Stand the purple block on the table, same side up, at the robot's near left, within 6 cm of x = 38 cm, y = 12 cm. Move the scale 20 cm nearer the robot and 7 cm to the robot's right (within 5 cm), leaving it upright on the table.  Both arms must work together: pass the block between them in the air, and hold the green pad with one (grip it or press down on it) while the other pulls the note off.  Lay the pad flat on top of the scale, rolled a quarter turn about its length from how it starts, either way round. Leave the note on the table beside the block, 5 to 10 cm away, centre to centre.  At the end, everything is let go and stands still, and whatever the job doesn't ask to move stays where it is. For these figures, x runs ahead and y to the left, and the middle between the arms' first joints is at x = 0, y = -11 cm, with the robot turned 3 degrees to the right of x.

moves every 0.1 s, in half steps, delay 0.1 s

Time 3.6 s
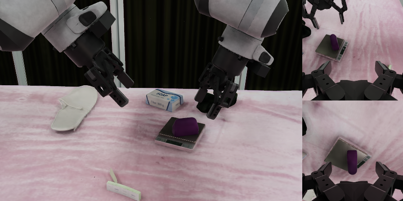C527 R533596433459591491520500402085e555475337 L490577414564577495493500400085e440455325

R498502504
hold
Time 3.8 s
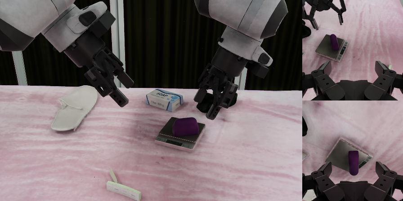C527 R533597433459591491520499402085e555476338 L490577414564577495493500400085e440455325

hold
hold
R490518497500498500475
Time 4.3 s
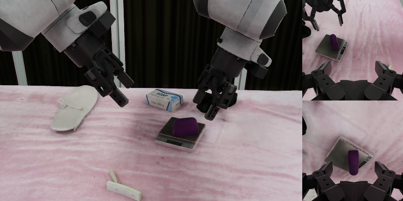C527 R532599433459591490521499402077e555477339 L490577414564577495493500400085e440455325

R480540499502500500487
R486526499
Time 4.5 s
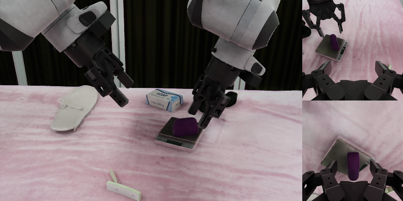C527 R529604432459591490522500402059e554479340 L490577414564577495493500400085e440455325

R488524499
R492518500500500500460
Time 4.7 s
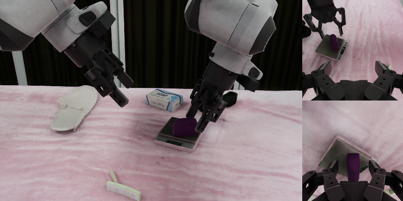C527 R528606432459591490522500402060e554480341 L490577414564577495493500400085e440455325

R498508500500500500460
R502498502500500500460
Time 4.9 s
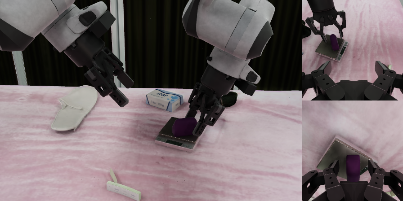C527 R527608432459591490522499402052e554481342 L490577414564577495493500400085e440455325

R502498500500500500460
R500500500500500500461
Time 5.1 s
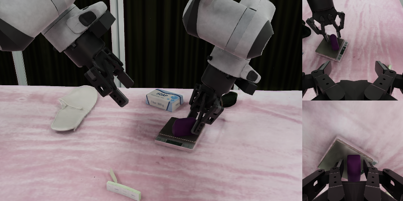C527 R528607432459591490522499402030e554481342 L490577414564577495493500400085e440455325

R500500500500500500470
R500500500500500500475
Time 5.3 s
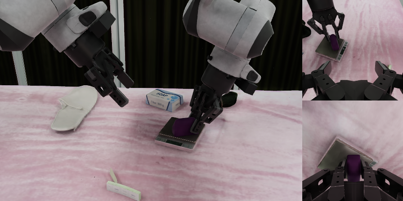C527 R528607432459591490522499402025e554481342 L490577414564577495493500400085e440455325

R500500500500500500475
R500500500500500500475
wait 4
R498480500
R498460498
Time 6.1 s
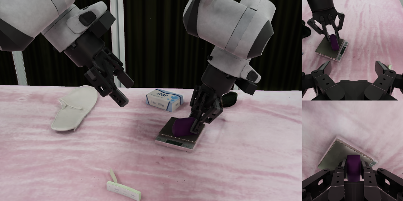C527 R528607432459591490522500402025e554480341 L490577414564577495493500400085e440455324

R489444487500504500490
R483446475500506498490
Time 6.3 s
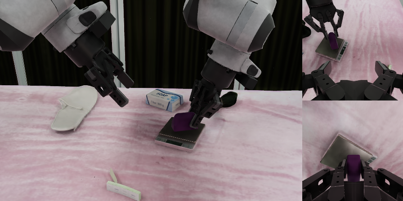C527 R527602432458590491521500402025e554478339 L490577414564577495493500400085e440455324

R468464462500512498490
R460476460502518500490
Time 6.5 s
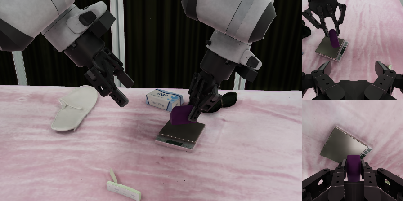C527 R524595428458591492517499401025e552472334 L490577414564577495493500400085e440455324

R457484454502520500490
R461484454502518498490
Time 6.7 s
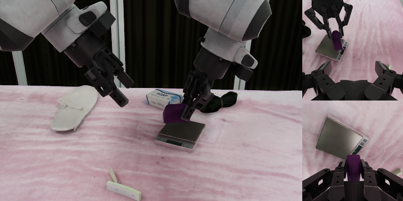C527 R520594425458590495512499401025e551469331 L490577414564577495493500400085e440455324

R476488473500510498490
R479492477500510500490
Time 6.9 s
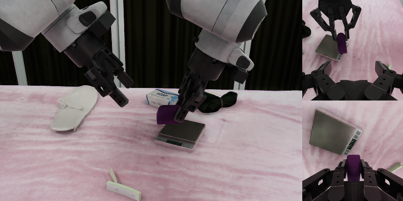C527 R516592420458591497506500400025e550466327 L490577414564577495493500400085e440455324

R483494481500512500490
R476492473502510500490
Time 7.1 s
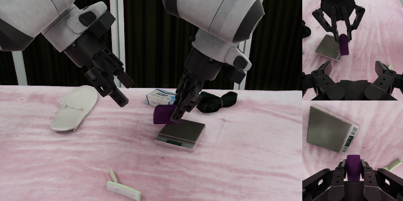C527 R514592418457590499501499400025e549464325 L490577414564577495493500400085e440455324

R479490479502506500490
R487494487500506500490
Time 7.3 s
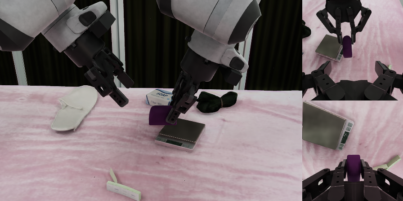C527 R511590416457590500499500400025e548463323 L490577414564577495493500400085e440455324

R493498490
R489496489502504500490
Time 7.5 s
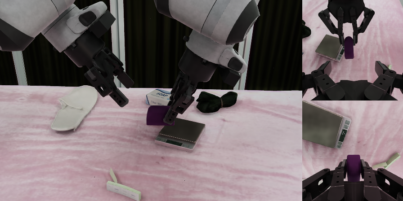C527 R511590415458591500497499400025e548462322 L490577414564577495493500400085e440455324

R487494489502506500490
R491496488
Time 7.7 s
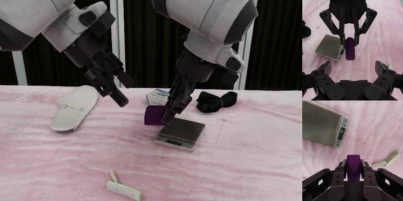C527 R510590414457590501496500400025e548462321 L490577414564577495493500400085e440455324

R491496488500504498490
R494498492
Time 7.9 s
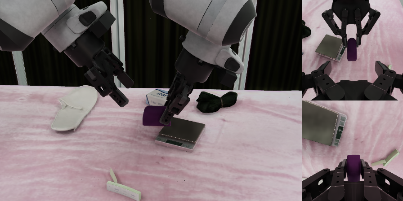C527 R509589413457590502494500400025e547461320 L490577414564577495493500400085e440455324

R496500494
hold
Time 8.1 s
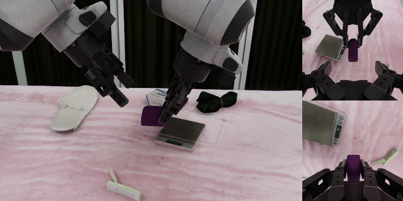C527 R508589412458591502494500400025e547460319 L490577414564577495493500400085e440455324

hold
hold
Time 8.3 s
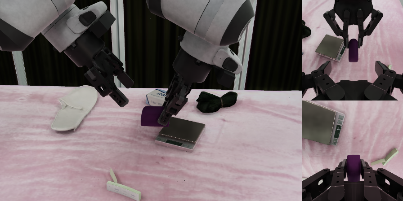C527 R508589412458591503493500400025e547460319 L490577414564577495493500400085e440455324

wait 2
L510514499500500500465
L522526499500500500465
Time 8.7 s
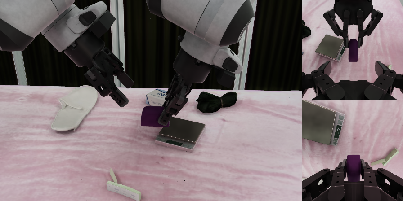C527 R508589412458591503493500400025e547460319 L490578414564577495493499400081e440456325

L532540498502500500469
L534544502502500500478
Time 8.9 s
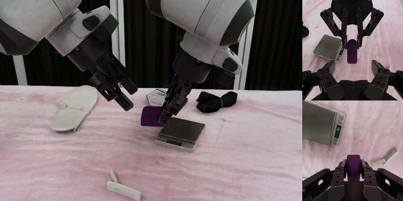C527 R508589412458591503493500400025e547460319 L492580413564577495493499400066e441456326

L526534503500498498488
L520524505
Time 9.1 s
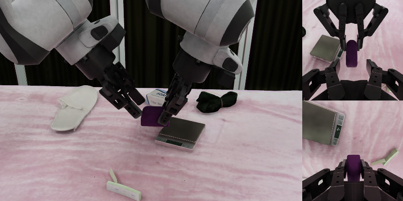C527 R508589412458591503493500400025e547460319 L496585412564577495493499400051e443458328

L516520505
L518520503
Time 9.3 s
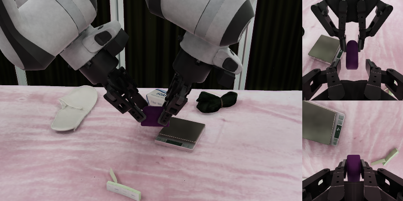C527 R508589412458591503493500400025e547460319 L498587413564576495493499400049e444459330

L512516503502500500460
L504506504502500500460
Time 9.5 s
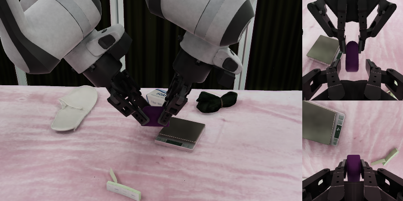C527 R508589412458591503493500400025e547460319 L499589412564577495493499400045e445460331

L500500504502500500460
L500500502500500500464
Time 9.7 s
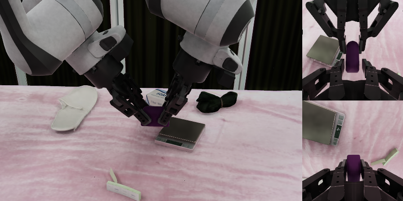C527 R508589412458591502494500400025e547460319 L499589413564577496493500400026e445460332

L500500500500500500473
L500500500500500500475
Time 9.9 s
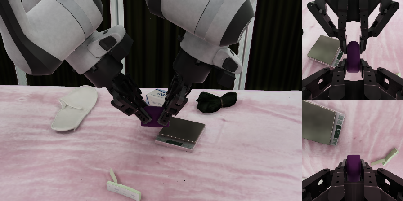C527 R508589412458591503493500400025e547460319 L499589413564577496493500400025e445460332

L500500500500500500475
L500500500500500500475
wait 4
R500500502500500500520
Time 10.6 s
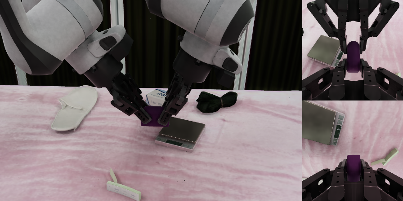C527 R508589412458591503493500400025e547460319 L499589413564577496493500400025e445460331

R500500502500500500520
R500500502500500500520
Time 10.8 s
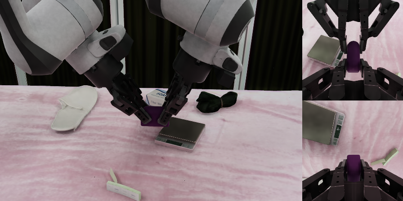C527 R508589413458591503493500400032e547460319 L499589413564577496493500400025e445460331

R500502498500500500513
R500502496
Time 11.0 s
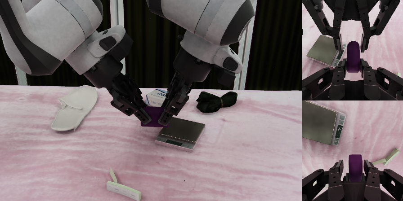C527 R509589413458591503493500400046e547460319 L499589413564577495493500400025e445460331

hold
hold
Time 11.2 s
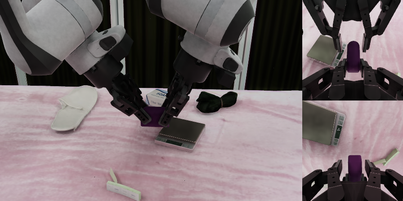C527 R509589412458591503493500400046e547460319 L499589413564577495493500400025e445460331

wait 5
R508480500500500500532 L480502501
R518462499500500500532 L458502502
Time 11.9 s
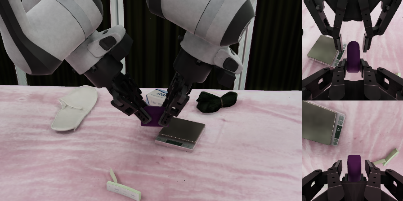C527 R509589412458591503493500400047e547460318 L499589413564577496493500400025e445460332

R524454503500494500529 L438502495
R527466509500486498521 L435500486
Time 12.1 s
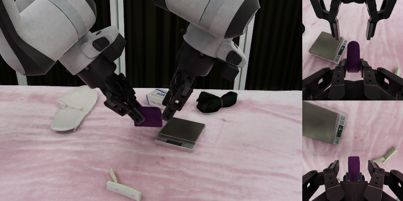C527 R511582413458591503495501400065e548458316 L492590414564577496494500400025e443459331

R517490513504476496512 L440502473
R509502516506468494500 L444506465
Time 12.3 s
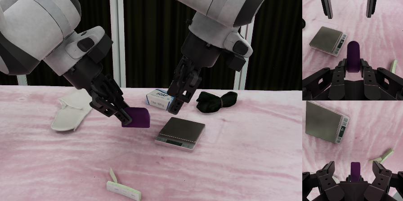C527 R513581414459591501503503400078e549458316 L485590412564577496494500400025e441458330

R503508514506464494500 L444508463
R505508516506464496500 L442506465
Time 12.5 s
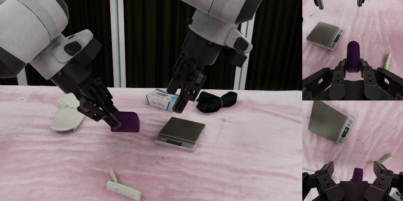C527 R513581415461592499514505401077e549459317 L481591409564577496494500400025e440458329

R507510520506464496500 L442506465
R507514518506466494500 L442506465
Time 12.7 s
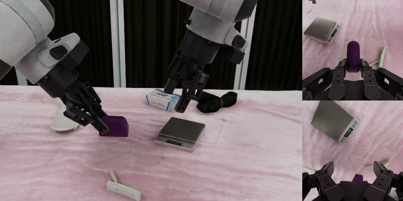C527 R514582416462593496527507404077e549460319 L475592406564577496494500400025e438457328

R503516520506466494500 L444506463
R503514520508464496500 L444506465
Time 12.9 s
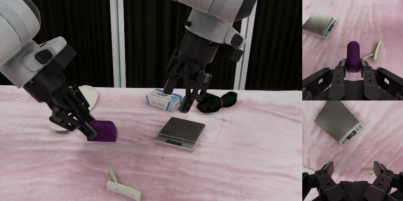C527 R514583418465593494539509409077e549462322 L469592402564577496494500400025e436456326

R507514520508464496500 L444506465
R507514520506466494500 L442506465
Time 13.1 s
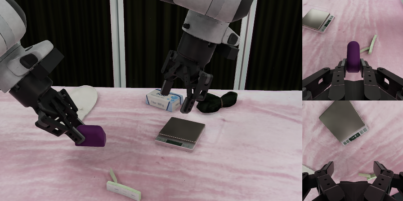C527 R515585420467594492552511415077e549464324 L463593399564577496494500400025e434455325

R505514518506466494500 L442506465
R505512520506464494500 L444506465
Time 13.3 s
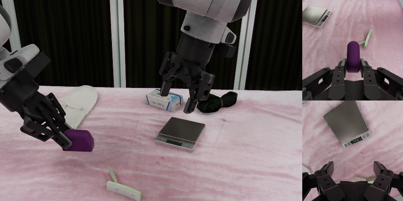C527 R515586422471595491563512423077e549465326 L457594396564577496494500400025e432455324

R507514520506464494500 L444506465
R505514520506466494500 L444506465
